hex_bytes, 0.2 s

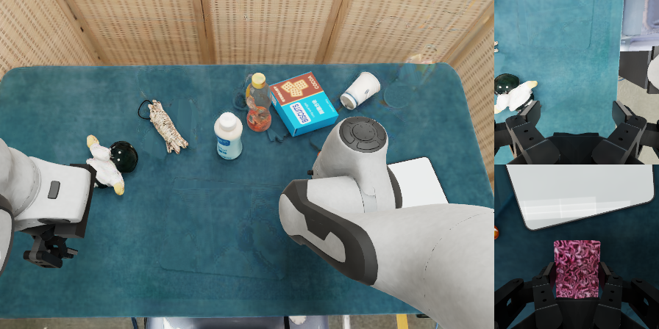R 180 775 210, 1 100 -3, -1 -3 -100, 50. L -274 563 109, 0 100 -2, -2 -2 -100, 85. Camera 867, 1 93 36, 100 -2 0

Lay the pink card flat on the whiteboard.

8F27E9806800800800E15800800800800800800000
